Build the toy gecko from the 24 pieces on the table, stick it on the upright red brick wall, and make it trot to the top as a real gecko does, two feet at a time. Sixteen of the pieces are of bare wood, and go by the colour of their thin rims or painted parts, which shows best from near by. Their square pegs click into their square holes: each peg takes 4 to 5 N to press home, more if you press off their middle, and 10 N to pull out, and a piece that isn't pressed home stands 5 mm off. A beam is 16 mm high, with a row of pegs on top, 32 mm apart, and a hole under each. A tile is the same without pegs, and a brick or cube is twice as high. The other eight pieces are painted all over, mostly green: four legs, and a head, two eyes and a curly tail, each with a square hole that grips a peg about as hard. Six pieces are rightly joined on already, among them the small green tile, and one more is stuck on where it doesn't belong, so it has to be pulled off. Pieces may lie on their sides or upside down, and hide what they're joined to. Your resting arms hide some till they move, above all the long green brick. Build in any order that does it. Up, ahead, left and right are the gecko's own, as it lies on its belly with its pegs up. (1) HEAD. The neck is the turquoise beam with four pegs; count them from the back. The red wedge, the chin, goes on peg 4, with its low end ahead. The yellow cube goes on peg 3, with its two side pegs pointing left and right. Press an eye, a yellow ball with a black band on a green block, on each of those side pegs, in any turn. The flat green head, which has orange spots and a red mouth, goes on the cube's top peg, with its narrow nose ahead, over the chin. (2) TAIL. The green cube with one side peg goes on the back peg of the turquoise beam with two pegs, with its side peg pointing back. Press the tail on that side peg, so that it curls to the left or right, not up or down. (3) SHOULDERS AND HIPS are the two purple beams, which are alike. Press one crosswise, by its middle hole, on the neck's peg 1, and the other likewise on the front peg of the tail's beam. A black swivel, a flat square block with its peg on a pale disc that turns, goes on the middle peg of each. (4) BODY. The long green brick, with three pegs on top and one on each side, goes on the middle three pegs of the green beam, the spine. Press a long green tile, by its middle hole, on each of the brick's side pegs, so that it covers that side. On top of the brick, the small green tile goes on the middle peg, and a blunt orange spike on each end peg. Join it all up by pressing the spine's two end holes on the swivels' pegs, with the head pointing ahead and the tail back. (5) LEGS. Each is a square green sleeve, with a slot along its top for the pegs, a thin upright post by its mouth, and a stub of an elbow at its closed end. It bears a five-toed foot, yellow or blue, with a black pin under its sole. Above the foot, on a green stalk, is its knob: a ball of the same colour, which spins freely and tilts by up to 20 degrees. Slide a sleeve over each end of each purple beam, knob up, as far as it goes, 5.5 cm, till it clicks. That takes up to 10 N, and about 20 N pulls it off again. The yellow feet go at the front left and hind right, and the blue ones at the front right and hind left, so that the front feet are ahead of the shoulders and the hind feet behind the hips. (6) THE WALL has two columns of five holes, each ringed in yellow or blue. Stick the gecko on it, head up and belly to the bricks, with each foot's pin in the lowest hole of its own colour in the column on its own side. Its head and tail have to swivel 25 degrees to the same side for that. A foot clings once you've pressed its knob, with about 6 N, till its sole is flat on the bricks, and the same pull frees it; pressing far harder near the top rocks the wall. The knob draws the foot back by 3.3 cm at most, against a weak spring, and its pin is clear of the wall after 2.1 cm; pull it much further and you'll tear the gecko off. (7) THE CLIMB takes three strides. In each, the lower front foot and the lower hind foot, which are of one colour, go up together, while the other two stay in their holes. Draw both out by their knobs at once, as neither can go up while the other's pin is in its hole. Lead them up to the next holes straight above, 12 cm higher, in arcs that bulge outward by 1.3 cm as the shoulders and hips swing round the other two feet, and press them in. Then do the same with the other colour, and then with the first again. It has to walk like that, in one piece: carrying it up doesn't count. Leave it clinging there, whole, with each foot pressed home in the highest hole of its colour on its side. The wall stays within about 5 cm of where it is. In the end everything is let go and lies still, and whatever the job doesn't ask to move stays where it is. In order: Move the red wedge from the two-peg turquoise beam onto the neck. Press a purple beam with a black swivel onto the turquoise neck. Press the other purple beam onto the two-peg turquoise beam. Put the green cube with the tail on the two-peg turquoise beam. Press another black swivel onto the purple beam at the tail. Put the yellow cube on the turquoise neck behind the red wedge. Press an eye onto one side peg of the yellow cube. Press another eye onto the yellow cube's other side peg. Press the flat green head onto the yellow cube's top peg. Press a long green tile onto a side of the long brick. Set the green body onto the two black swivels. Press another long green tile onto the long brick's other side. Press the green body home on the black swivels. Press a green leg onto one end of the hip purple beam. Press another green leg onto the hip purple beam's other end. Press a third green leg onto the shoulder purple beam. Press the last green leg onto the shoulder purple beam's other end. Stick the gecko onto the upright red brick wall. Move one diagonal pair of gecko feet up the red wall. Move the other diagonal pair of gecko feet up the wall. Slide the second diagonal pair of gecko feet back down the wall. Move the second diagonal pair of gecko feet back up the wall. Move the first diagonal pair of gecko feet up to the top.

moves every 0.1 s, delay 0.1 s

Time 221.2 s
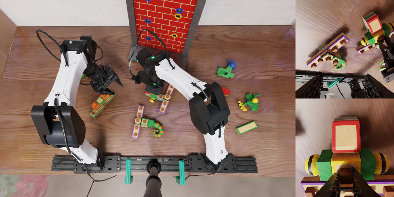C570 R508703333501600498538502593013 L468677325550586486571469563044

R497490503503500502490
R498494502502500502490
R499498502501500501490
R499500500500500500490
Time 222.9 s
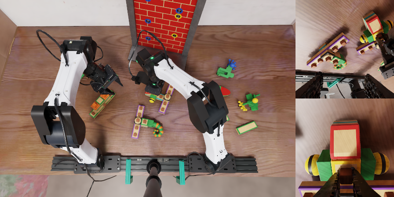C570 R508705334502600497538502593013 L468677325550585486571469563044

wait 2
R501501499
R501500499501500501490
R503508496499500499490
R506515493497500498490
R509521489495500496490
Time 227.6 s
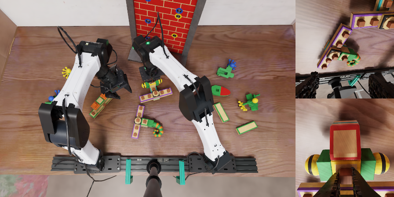C570 R503701345502600494597500525013 L476679320542588477589466531053

R500500513504521503490 L509511483506527504500
R500502511505514503490 L508511483506527505500
R502504506503509502490 L508511483505527505500
R504502502501506501490 L508511483505527505500
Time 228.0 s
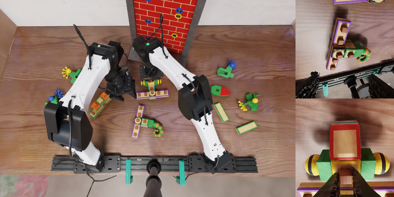C570 R502705348500600497600500508013 L480681316533590473594467504053

R504501503502505501490 L507511484505527505500
R504501503501505501490 L503510488503520505500
R504501503501504500490 L498509492501512504500
R504501503501504500490 L496508495500506503500
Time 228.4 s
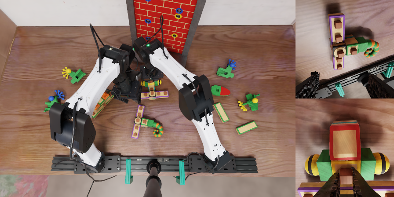C570 R502706348499600497600501507013 L484682313524593472593470480053

R504500503501504500490 L497507495500504503500
R504501503501504500490 L497507495499503503500
R504500503501504500490 L497506494499502503500
R504501503501504500490 L498506494499502502500
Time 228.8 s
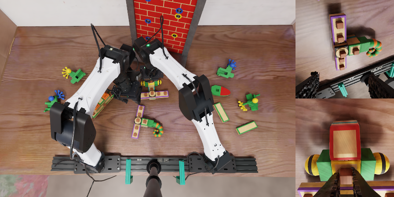C570 R502706348499600497600501507013 L483682313523593472593470479053

R504501503501504500490 L498506494499502502500
R504501503501504500490 L498506494499502502500
R504501503501504500490 L498506494499502502500
R504501503501504500490 L498506494499502502500
R504501503500504500490 L498506494499502502500
R504501503500504500490 L498506494499502502500
R504500503501504500490 L498504496
R504501503501504500490 L499501498
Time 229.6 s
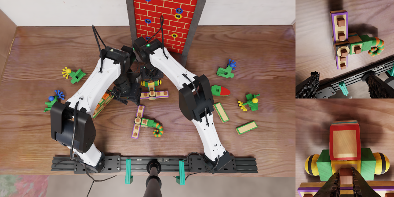C570 R502706348499600497600501507013 L483684311522593470593471479053

R504501503501504500490
R504501503501504500490
R504500503501504500490 L500500500
R504500503501504500490 L500500500500500500500
R504501503501504500490
R504501503501504500490
R504501503500504500490
R504501503500504500490
R504500503501504500490
R504500503501504500490
R504500503501504500490
R504500503501504500490
R504500503501504500490
R504501503501504500490
R504501503501504500490
R504500503500504500490
R504501503500504500490
R504500503501503500490
R503500502
R501500501500501500490
R500500500
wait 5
R501500501500500500520 L501505489505499501500
R500500500500500500520 L502510477510498503500
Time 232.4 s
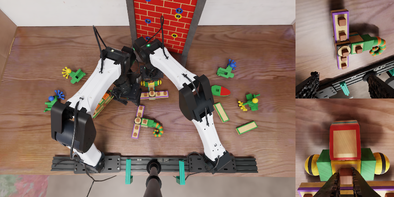C570 R502706348499600497600501506015 L483685311521593470593471478053

R500500501500500500514 L501508465515496505500
L500503464519493506500
L498505466519491508500
L496509468519489509500
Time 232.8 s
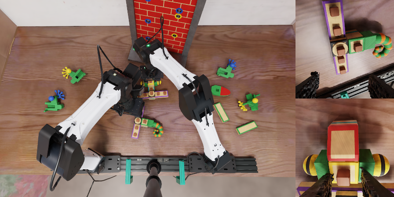C570 R502706348499600497600501506031 L485689298519598490593479470053

L495513473519487509500
L493515477520486509500
L493520486521486508500
L493524494521486508500
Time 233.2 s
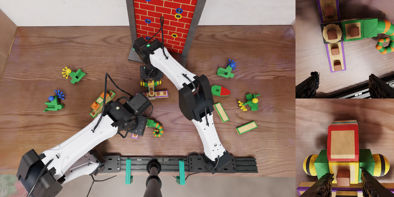C570 R502706348499600497600501506031 L486694288514599507595489470053

R501484501 L492524504516487507500
R502469501 L492522510511488505500
R501465503 L493515512507490503500
R511464506505493503540 L494509507504494503500
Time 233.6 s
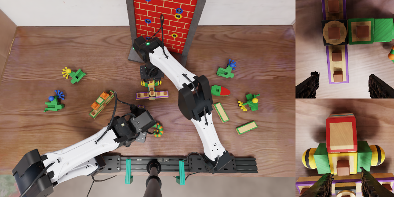C570 R503701347501600495600500506031 L486703287508597523597497477053

R526469503504485502540 L495503505503496502500
R526472500503486502518 L497501504503497501500
R531469498504483503500 L497501504502497501500
R534469495505481503500 L497500504502497501500
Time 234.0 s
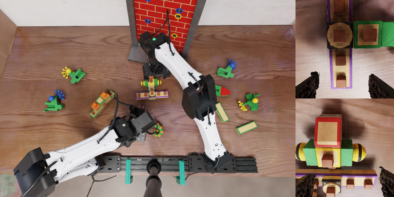C570 R509700347501600493599500515070 L485703288507597523598498478053

R537470495505480502500 L498500503502497501500
R540473497506479503500 L498500503502497501500
R541476496506479502500 L498500503502497501500
R545478494505478502500 L498500503502498501500
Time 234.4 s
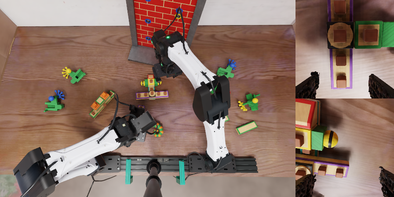C570 R523696345500600493595502532070 L485703288507597523598498479053

R531479496505483501500 L498500503502498501500
R531480496505483501500 L498500503502498501500
R535482495505482501500 L498500503502498501500
R543483494505480501500 L498500503502498501500
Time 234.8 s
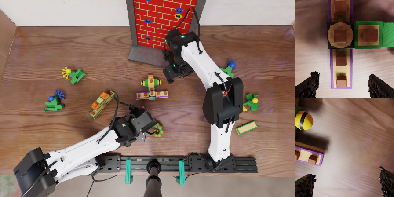C570 R534695344500600493589503546070 L485703288507597524598498479053

R534482497506484501500 L498500503502498501500
R533483496506483501500 L498500503
R536485494505481501500 L499500502
R543486492505480500500
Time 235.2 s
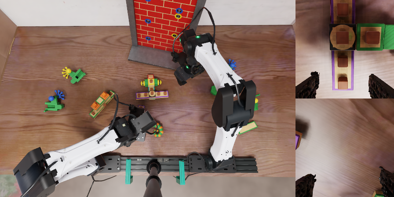C570 R546695343500600493582504558070 L485703288506597525598499480053

R533486495505484500500
R532486495505483500500
R535488494505481500500
R543489493505480500500
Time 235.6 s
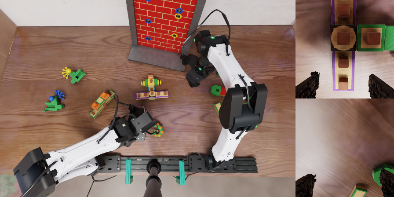C570 R556695342500600494574504567070 L485703289506597525598500480053

R533488494505483500500
R531489494505482500500
R534491493505480500500
R541492492505479499500
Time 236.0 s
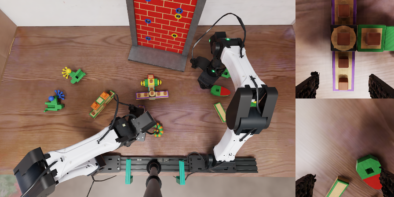C570 R570696340499600494563505578070 L485703289505597525598500480053

R530490494505483499500
R528492494505481499500
R532494494505479499500
R536495492504480499500
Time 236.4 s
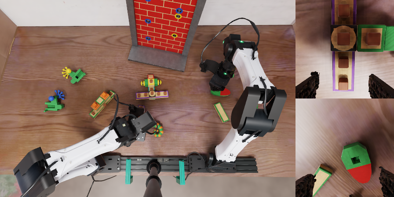C570 R581698339499600496550504586070 L485703289505597525598500480053

R533497492504479499500
R526500494504478499500
R521501494503479499500
R516501494502482499500
